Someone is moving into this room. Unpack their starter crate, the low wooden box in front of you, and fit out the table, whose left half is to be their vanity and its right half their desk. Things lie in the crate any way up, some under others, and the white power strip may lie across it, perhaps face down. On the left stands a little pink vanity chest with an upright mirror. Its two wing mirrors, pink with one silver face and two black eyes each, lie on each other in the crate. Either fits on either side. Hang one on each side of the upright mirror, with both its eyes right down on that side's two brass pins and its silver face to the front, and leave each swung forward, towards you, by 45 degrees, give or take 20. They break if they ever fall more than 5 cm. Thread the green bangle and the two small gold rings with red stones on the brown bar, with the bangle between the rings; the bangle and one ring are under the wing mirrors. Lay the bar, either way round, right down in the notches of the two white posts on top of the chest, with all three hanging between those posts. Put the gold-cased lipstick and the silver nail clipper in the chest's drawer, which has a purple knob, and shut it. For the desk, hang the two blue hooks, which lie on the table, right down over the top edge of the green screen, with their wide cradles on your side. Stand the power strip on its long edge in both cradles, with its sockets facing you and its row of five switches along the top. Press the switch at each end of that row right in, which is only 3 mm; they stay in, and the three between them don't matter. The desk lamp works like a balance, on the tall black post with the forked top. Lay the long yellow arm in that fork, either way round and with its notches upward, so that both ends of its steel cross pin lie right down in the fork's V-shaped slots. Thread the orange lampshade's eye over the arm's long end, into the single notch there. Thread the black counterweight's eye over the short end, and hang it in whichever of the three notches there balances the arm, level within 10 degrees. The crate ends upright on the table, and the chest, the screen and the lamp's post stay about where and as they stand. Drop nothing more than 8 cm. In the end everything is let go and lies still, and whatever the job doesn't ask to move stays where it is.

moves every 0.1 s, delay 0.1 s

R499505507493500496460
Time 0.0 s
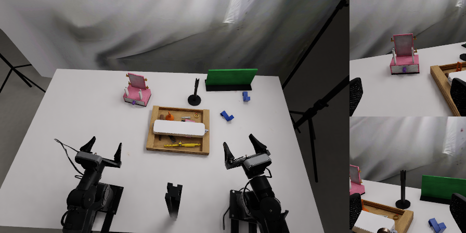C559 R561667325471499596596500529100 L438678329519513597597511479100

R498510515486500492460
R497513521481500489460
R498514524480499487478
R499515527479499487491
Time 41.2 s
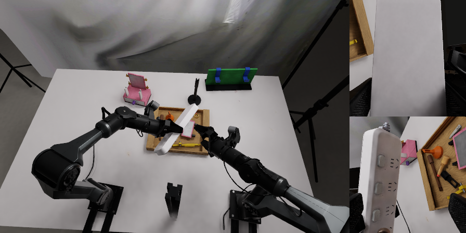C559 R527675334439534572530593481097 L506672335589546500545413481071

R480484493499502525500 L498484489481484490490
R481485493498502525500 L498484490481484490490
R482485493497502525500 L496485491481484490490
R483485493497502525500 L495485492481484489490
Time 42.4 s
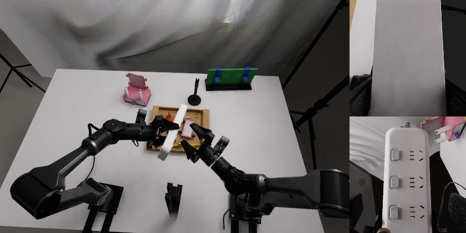C559 R514665331435499576470593477097 L504662329593532515528407523071

R497501498 L500502500
R497501498
R498500499
hold
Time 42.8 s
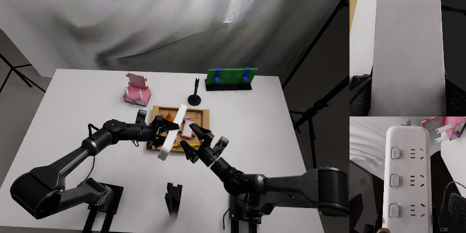C559 R514666331435498576470593477097 L504663330593532515528407524071

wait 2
R491500507500500501500
R484499513501500502500
R481497516501500503500
R482494515501500504500
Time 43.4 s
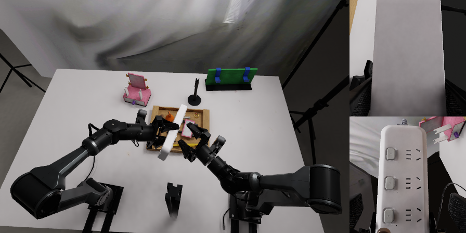C559 R511667333435499576471593477097 L504663330593533515529407524071

R486494512501500504500
R489495511501501503500
R492495510
R493495509
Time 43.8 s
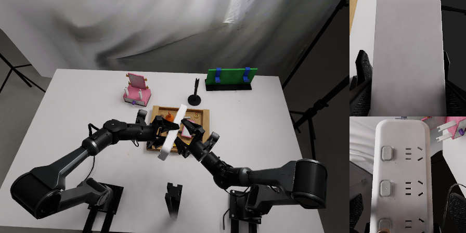C559 R506667337436497577468592477097 L504663330593533515529407524071

R494495509
R494495508
R494496508
R495497506
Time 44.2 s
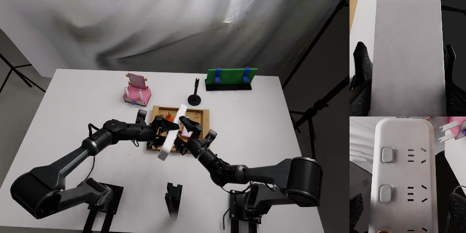C559 R505666339436496577468592478097 L504663330593533515529407524071

R497498504
R499498503
R499498502
R499498502
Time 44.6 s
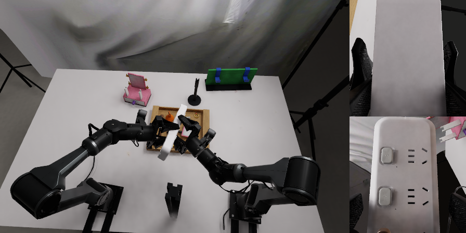C559 R504666340436496577467592478097 L504663330593533515529407524071

R499498502
R500499502
R500500501
hold
R500500500500499500460
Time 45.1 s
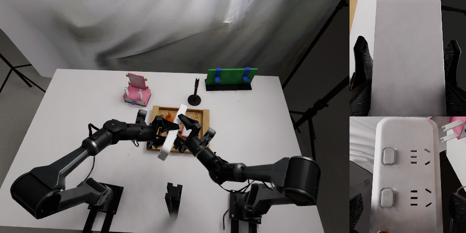C559 R504666341436495577467592478097 L504663330593533515529407524071

R500500500500499500460
R500500500500500500460
R500500499500500500460
R500500499500500500460
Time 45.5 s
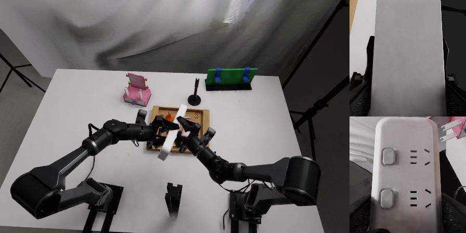C559 R504666341436495577467592478071 L504663330593533515528407524071

R500500500500500500460
hold
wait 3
L500500500500500500514
L500500500500500500514
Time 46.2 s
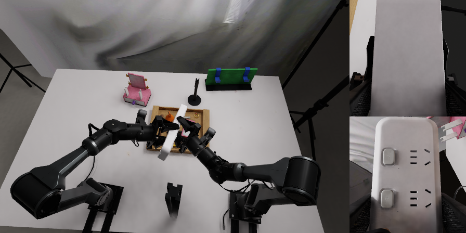C559 R504666341436496577467592478071 L504663330593533515528407524071

L500500500500500500512
R501496500
R501494500
R501495500
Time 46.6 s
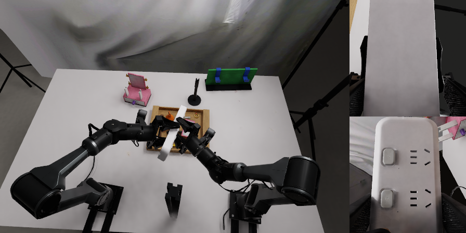C559 R503667341436498576469592476071 L504663330593532516528407524083

R501495500
R501495501 L496499500
R501496500 L492498499
R501496500 L484495497
R501497500 L478494496
L477496494
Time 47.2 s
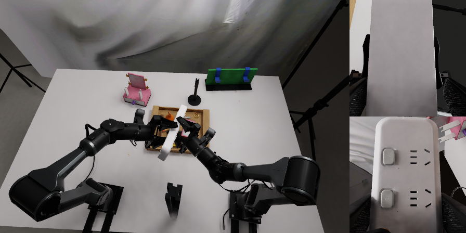C559 R504666341436496577468592478071 L501661329594531516527407523084

L480498494
L483499494
L487501495
L489503496
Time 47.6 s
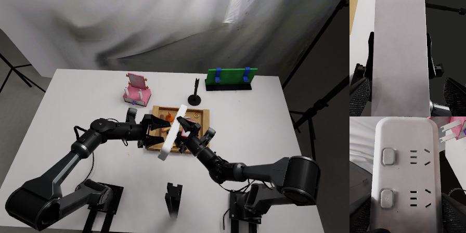C559 R504666341436496577468592478071 L495658328594531516527406522084

L489503497
L491504498
L491504497
L491503497
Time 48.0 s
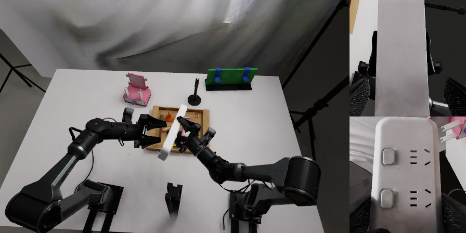C559 R504666341436496577467592478071 L492657328594531515527406522084

L492503497
L495504498
L497505498
L497505499
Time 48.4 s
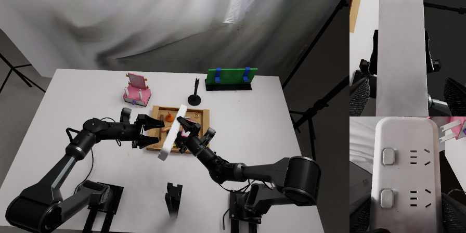C559 R504666341436496577468592478071 L491657328594531515527406522084

L497505499
L498505499
L498505499
L499503500
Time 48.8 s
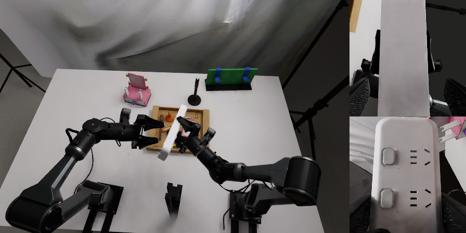C559 R504666341436496577468592478071 L490657327594532515528407523084

hold
hold
hold
R509502513500505498490 L492505504503499506500
R518504525500509497490 L483511507505498512500
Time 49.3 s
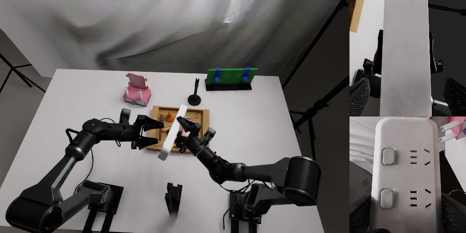C559 R504666341436496577468592478071 L490658327593533515529407524084

R520504529500511497490 L481511508506497513500
R523503532500512497490 L479509510508497515500
R524503534500513497490 L477509511509497516500
R521503532500512497490 L478507512508497515500
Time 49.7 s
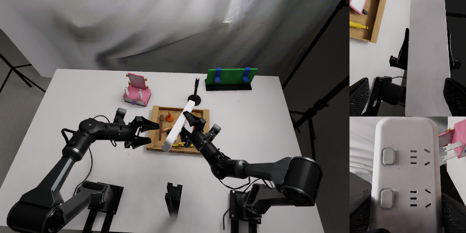C559 R511667349445498584469593481071 L483663330587545520542411519084

R522504533499512497490 L477507512508497515500
R524505535499512496490 L475507513509497516500
R522505532499511496490 L477506512508497515500
R523506532499512496490 L475506513509497515500
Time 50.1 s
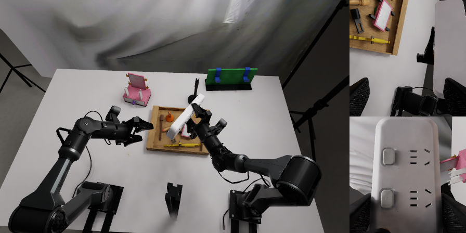C559 R520668359457500590469594485071 L476667332578558525556418513084

R524505534500512496490 L473506513509496516500
R523505531500511496490 L475505513509497515500
R525505532499511497490 L473504514509497516500
R526505533499512496490 L471504516510496517500
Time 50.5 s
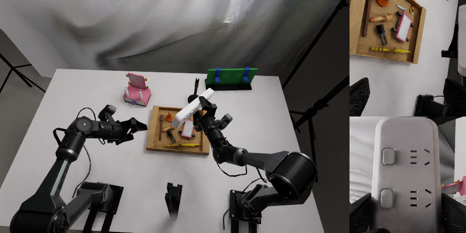C559 R528669368469502595472595489071 L468670335567568530569428510084

R524504531499511497490 L473502515510496516500
R526504532499511496490 L471502516510496516500
R528504533499511497490 L469502516510496517500
R526504530500510497490 L471500516510497516500
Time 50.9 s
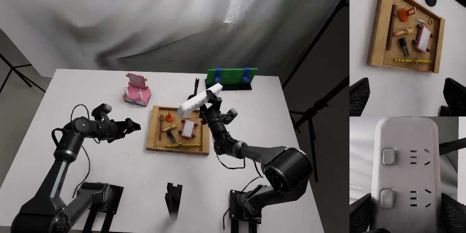C559 R537670378481504598474596491071 L460673337553576537580440507084

R527505531500511497490 L470500516510497517500
R528505532500511496490 L468499517510497517500
R527503529500510497490 L471498516510497516500
R529503530500510497490 L469498516510498517500
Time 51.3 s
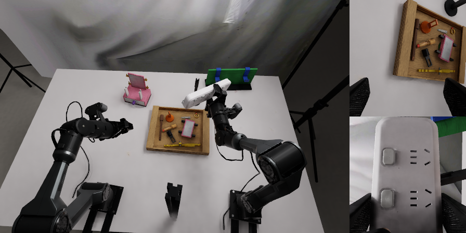C559 R546671387492505600477597494071 L450676341538581544589455505084

R530504531499511497490 L467498516511498518500
R527504529499510497490 L470497515510498516500
R529505529499510497490 L469498515510498517500
R531506530500510497490 L467500514509498518500
